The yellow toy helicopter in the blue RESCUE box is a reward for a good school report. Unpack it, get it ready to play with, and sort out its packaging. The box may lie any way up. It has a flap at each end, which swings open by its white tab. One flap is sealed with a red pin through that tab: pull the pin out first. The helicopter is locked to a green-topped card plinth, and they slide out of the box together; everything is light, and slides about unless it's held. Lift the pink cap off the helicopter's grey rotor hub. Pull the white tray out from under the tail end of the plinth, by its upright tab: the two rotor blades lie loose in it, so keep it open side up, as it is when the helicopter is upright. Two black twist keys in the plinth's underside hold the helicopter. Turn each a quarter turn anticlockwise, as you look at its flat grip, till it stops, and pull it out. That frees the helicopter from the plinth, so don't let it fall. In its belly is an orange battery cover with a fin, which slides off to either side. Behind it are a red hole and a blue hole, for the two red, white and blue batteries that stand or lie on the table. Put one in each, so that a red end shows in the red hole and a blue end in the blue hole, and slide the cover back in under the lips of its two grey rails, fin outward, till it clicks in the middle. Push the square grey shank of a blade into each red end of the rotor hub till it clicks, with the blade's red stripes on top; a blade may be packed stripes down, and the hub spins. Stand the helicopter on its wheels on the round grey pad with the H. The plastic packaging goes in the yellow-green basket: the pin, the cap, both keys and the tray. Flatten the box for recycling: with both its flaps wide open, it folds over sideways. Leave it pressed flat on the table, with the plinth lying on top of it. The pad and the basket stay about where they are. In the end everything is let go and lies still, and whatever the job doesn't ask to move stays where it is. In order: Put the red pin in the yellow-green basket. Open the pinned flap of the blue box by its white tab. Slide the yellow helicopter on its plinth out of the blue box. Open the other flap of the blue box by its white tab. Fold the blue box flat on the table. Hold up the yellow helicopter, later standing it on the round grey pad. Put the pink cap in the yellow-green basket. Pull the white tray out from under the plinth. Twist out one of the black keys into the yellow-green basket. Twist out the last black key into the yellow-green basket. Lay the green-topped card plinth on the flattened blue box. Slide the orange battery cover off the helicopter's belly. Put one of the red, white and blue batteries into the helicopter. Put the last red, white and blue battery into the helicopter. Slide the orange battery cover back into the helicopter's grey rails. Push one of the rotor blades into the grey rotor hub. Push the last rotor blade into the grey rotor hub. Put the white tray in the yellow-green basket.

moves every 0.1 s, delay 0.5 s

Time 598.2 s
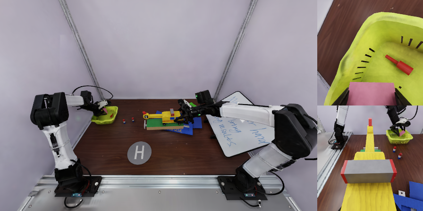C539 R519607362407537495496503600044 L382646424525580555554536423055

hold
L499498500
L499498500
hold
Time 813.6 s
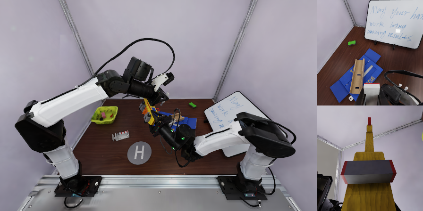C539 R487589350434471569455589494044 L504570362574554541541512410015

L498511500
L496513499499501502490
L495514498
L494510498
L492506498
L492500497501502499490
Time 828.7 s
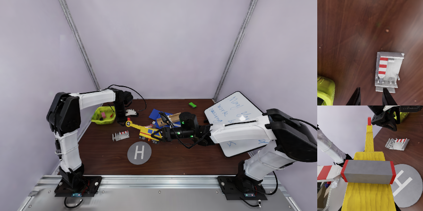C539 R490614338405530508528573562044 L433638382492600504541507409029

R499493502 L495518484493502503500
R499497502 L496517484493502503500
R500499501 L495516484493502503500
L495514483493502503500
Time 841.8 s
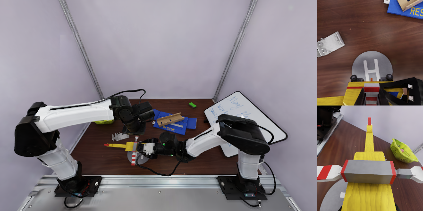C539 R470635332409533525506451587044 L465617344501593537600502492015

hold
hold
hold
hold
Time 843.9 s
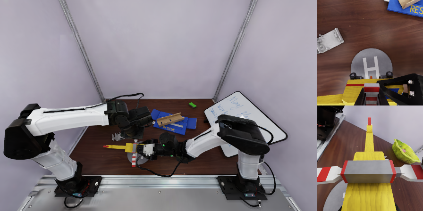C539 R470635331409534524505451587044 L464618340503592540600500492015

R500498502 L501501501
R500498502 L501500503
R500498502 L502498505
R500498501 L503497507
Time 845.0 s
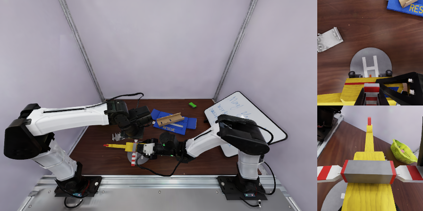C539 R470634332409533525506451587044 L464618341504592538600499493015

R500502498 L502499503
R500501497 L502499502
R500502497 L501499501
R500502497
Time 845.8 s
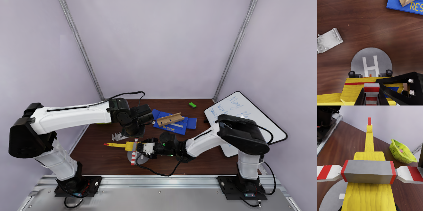C539 R470634333409532526507451587044 L465618341502593536600501491015

R501502499
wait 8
L500500500502499500490
L499500499502500501516
L499500499502500501516
L498500500502499501514
R499497500 L498500499
R498494500 L498488498
R498493500501500503490 L498477497
R498494500501500503490 L491466500501503501505
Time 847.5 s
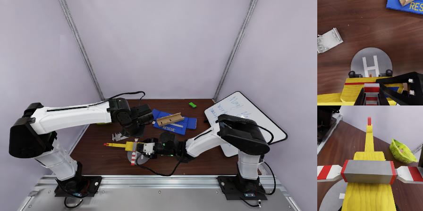C539 R470635333409534526507451587044 L465618341503593536600501491022

R498494500501500503490 L481465502500507504505
R499497503493499503490 L465478508498515507513
R499502505485498503490 L455485514497522508511
R499504504485497502490 L461491510496520506507
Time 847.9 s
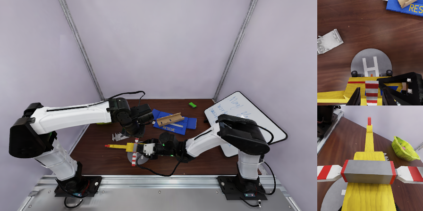C539 R471636332410536526506452587044 L465616342503593538600500491029

R500507507481497501490 L466507507495525506511
R499511508477496500490 L472522507493530506510
R498511505481496500490 L481526504493526506507
R498515504479496499490 L484527510494526503511
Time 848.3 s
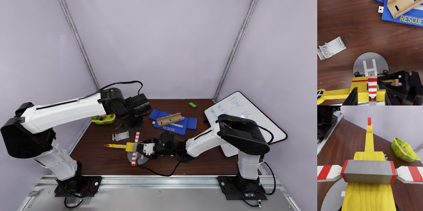C539 R470635332409535524506453588044 L463606346507591540599498487040

R498522503477495497490 L490526510496528500510
R498525501479495496490 L491527508496526499507
R499525503480495496490 L487530511497526498511
R500525503481496495490 L490531511498528497511
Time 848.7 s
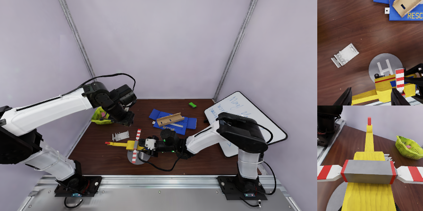C539 R471634334407534517506468595044 L450605352509593536596502471053

R500523501483496496490 L493530508498527497507
R499521501487497496490 L491532510498528497506
R500519499491498495490 L492533510499530496506
R500517499494498495490 L493532508498528496500
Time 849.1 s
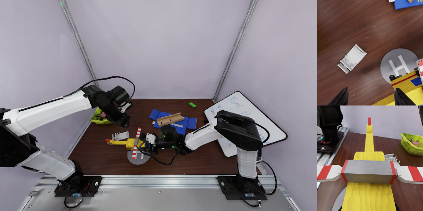C539 R470635336406533508503485599044 L443613358511595530589504455064

R500516500496499496490 L489535508498529496500
R500516501496499496490 L489537508498531495500
R500516501497499496490 L492534504498527496500
R501513502498500496490 L489534502498528496500
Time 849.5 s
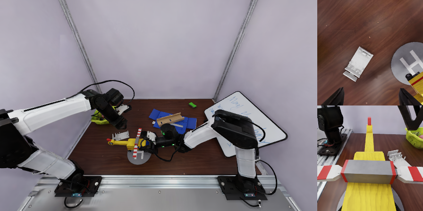C539 R471636337406534502501496600044 L438620362516595526581503441073

R501508501499500497490 L490529501500528495500
L492526499499526494500
R499498500 L494528496498521495500
R499497500 L501527494498518495500
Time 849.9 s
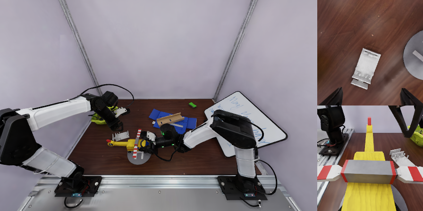C539 R470637336406534500500499600044 L432628367522595522567502426077

R500498500 L505526492498515495500
L506521491497511495500
L506518492497507495500
L507517492497505495500
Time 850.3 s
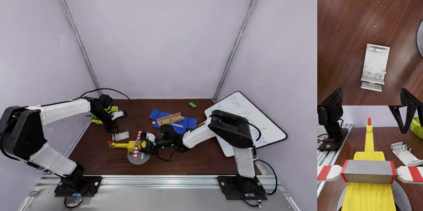C539 R471641337408538499500502600044 L424637371526595517550502414077

L507519491496504495500
L507520490495504495500
L507519490495504495500
L507519490496503495500
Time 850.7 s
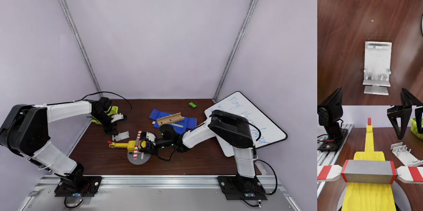C539 R471641337407538499500502600044 L424642372527595515541503409077

L507516489496503495500
L507513489496503495500
L507510490496503495500
L507509489495503495500
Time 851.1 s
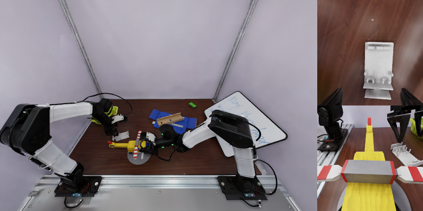C539 R471641337407538499500502600044 L424644372528595515540503408077

L506510488495503495500
L505509489495503496500
L504505492497502497500
L503501497
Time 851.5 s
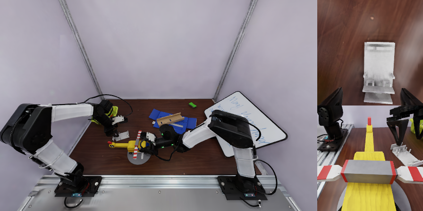C539 R471641337407538499500502600044 L424646372528595516539504408077

L502499499
hold
hold
hold
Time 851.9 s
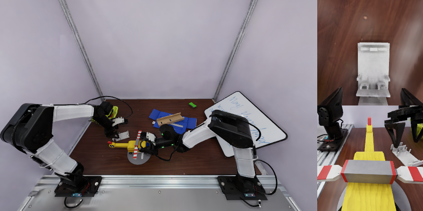C539 R471641337407538499500502600044 L425649370530594512538500407077

R500507501 L499507501
R500515503 L499514502
R500521505 L499519502
R500529505 L500520503
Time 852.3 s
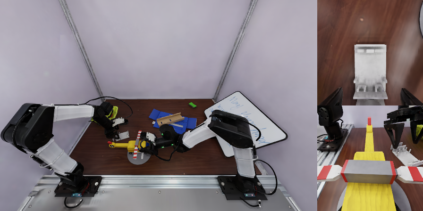C539 R471641337407538499500502600044 L426649370533594511537498407077

R502530504 L500518504
R502525502 L500516505
R501518500 L500511504
R501515499 L500506504
R501515499 L500502504
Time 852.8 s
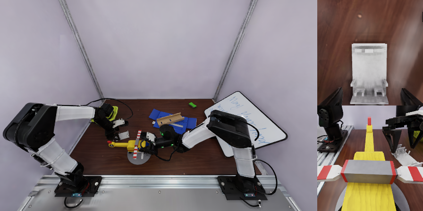C539 R470642337407536499500501600044 L426653369533594510537497407077

R502515499 L500501503
R502514499 L499501502
R502513499
R503513499499500498531 L499501501499499501460
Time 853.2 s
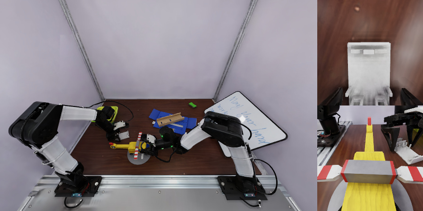C539 R470647338407537500500501600044 L426657369533594510537497407077

R503512499499500498531 L499501501500499501460
R503509499499500498530 L499500501500499501460
R504514499498500496500 L499500501500499500460
R506518499497501493500 L499500501500499500460
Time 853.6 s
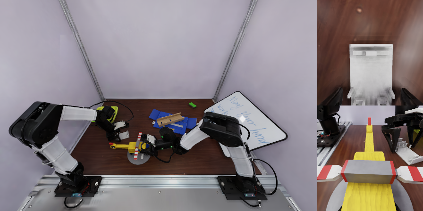C539 R470648338407536500500501600044 L426657370533594511537498407077

R506519499497501493500 L499500501500499500460
R506517499497501494500
R505515499497501494500
R504511499498501496500
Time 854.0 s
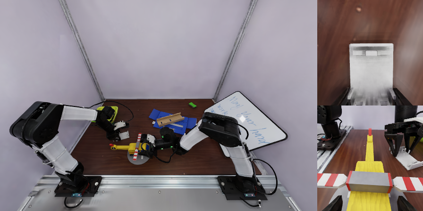C539 R469646339405532500499499600074 L426658370533594511537498407056

R513502500 L499486501
R523493501 L500472500
R529485502 L494460507500497500490
R527468502502500504500 L488451515501494499490
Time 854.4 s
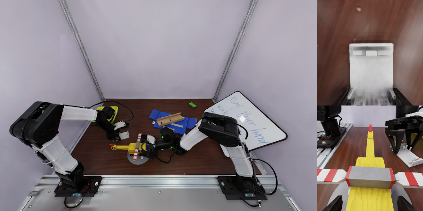C539 R470648338406534499499500600074 L426658370533594511537498407056

R516458501503499507500 L485457515501493498490
R512457499503498507500 L481463515500491497490
R511460498503497506500 L480468513498491496490
R515463497502497504500 L480465518499490495490
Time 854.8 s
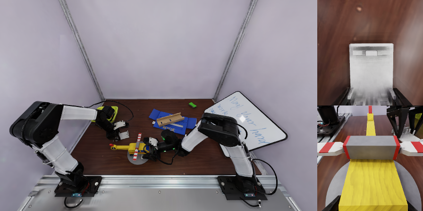C539 R476655338409542499501504600074 L426656370532594510537497407056

R511466498502497504500 L486470516499492495490
R511464497502497504500 L487476517498493494490
R511463496502498504500 L486480516496493493490
R515462496501498503500 L482478522496491492490
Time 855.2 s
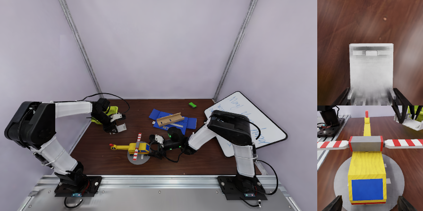C539 R483649339409541501502503600074 L420645377532593515545499411056

R511465496502498503500 L486479518498493493490
R505472497502498503500 L486482519498492494490
R502484496501497502500 L485486520497491495490
R501491496 L481486526497489495490
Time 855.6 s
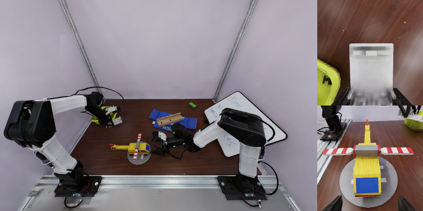C539 R487643339408540500502503600074 L413637384532592521553501415056

R500489497501498502500 L484488521498491496490
R499487497501498503500 L482494520498490497490
R498486497502498504500 L482499520497489498490
R498486498502498504500 L477502527497487500490
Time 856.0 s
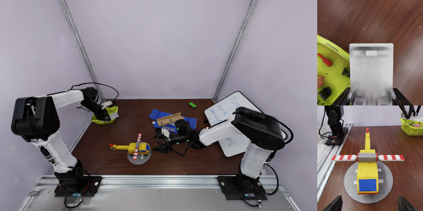C539 R490636339408539501502502600074 L405633393533591523561498421056

R498487499502499504500 L481502522497489500490
R498490499501499503500 L476505520497487503490
R498494500 L475509519497486505490
R499497500 L473512522498485506490
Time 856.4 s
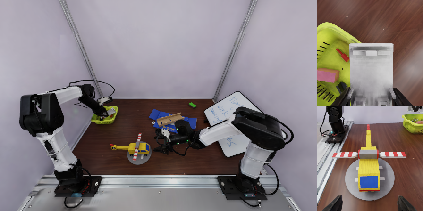C539 R491636339409540500501503600074 L397632401532591526569496428056

R499498501 L477517519498488505490
R499498501 L482518515500491505490
R499498501 L489510511502494504490
L494508509503496503490
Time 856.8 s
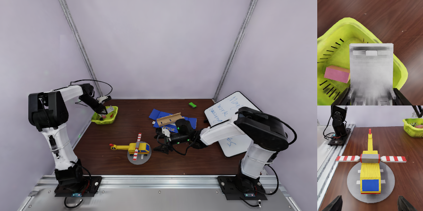C539 R491634338408538499500502600074 L391635408529592527577495436056

L497510506503497502490
L499514502
L499511501
L499509502
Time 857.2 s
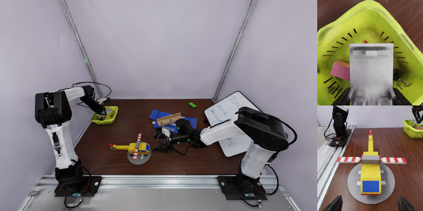C539 R491633338407538498499502600074 L385641411523594525583495444056

L499508503
L499510502
L500512501
L500512501
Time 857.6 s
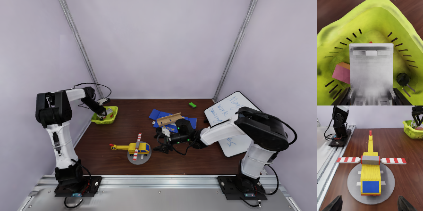C539 R491633338407537498499502600074 L384644413520594528584498446056

L500510500
L500506500
L499503500
L499502501
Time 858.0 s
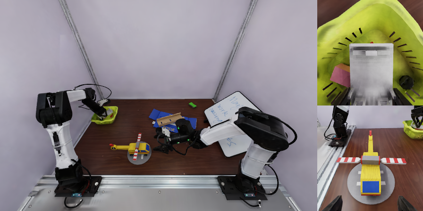C539 R491633338407537498499502600074 L384647413520594528584498446056

L500502501
L500502501
L500502500
L500502500
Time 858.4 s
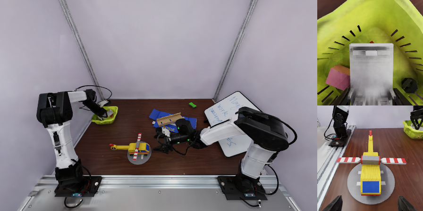C539 R491633338407537498499502600074 L384649413520594528584498446056

L499502499
L500502499
L500502499
L500502499
L499502499
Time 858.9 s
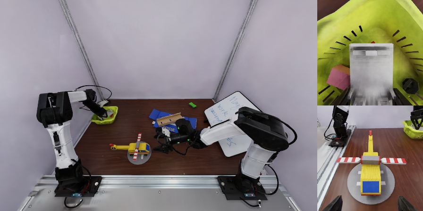C539 R491633338407537498499502600074 L384649413520594529585499447056

L500502499
L500502499499501500517
L500502499499501500517
L500502499499501500516
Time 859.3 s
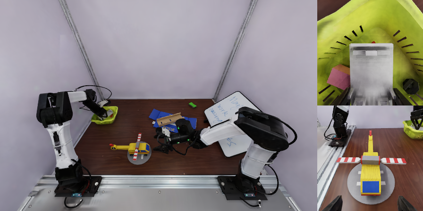C539 R491633338407537498499502600074 L384649413519594529585499447056

hold
hold
L500498499
L500498499
L500486500
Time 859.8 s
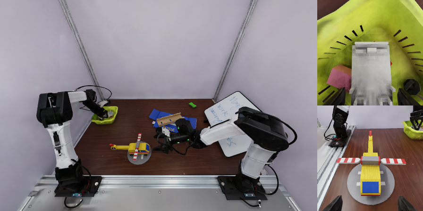C539 R490633338407537499499502600074 L383650413519594529585499447070

L501474500
L501463499
L501456499
L501458490
L502459483
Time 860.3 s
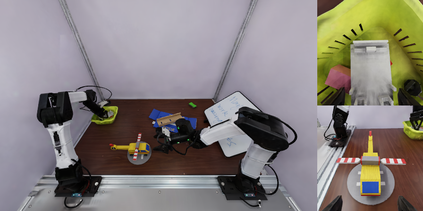C539 R490633338407537499499502600074 L383650413519594528585499447071

L503461475
L504462471
L504468469
L503475470
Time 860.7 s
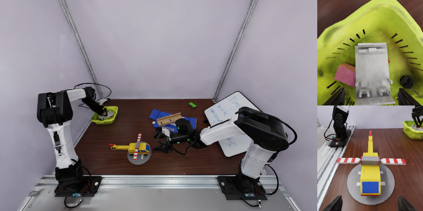C539 R490633338407537499499502600074 L383645414519594528585498447071

L502481475
L501485482
L502486484
L502485486
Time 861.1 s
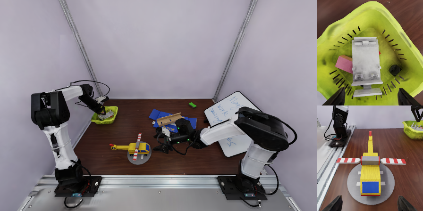C539 R490633338407537499499502600074 L384637408519594527585498447071

L502485485
L501484485
L501484486
L501485485
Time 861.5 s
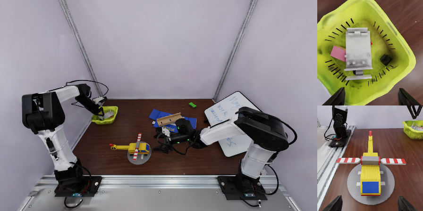C539 R490633338407537499499502600074 L385634402519594527585498447071

L502487487
L502488489
L501489492
L501490494
